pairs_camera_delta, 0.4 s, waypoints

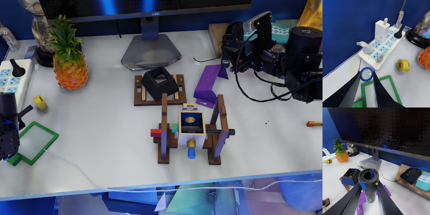R 178 -157 658, -65 -45 62, 75 -49 44, 31. L -414 44 634, -60 -9 79, 67 -60 44, 27. Camera 607, 0 -61 -80

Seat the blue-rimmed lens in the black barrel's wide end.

R: position x=-155 y=-5 z=-34 rotation rx=-1.0 ry=-16.7 rz=-19.2 grip=-31 | L: position x=+120 y=-89 z=-57 rotation rx=-0.7 ry=+11.1 rz=+14.8 grip=-27
